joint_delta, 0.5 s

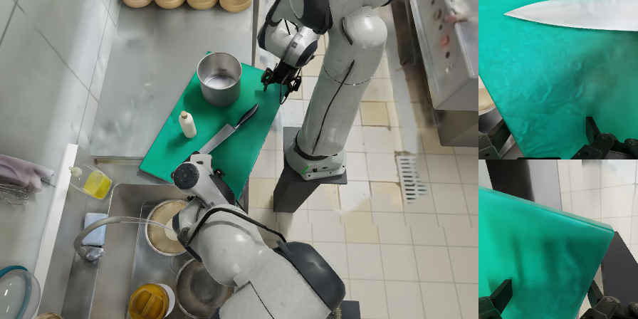R joints -13 4 -59 -165 50 153 -25, 112 -581 30, 24 17 -95, -97 10 -23, 88. L joints -34 31 -18 -123 -4 157 -1, 347 -173 24, -8 -19 -98, -69 -70 20, 88. Camera 232 110 1079, 1 -35 -94, -100 -4 0

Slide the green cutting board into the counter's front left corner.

R495553540568550452468500 L491499475520488508489500
